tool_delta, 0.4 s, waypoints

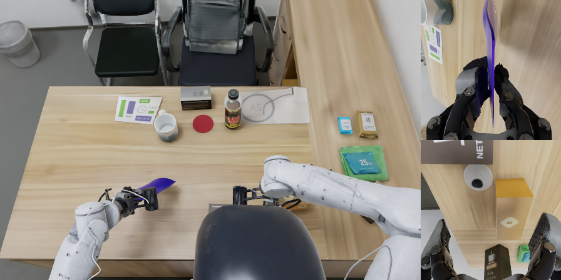R 172 1065 316, 1 100 0, 2 0 100, 109. L -266 1047 337, 29 78 56, 13 55 -83, 3. Camera 1214, -2 89 46, 100 2 0

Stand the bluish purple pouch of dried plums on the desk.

R500500500500500500501 L546476532472491508497
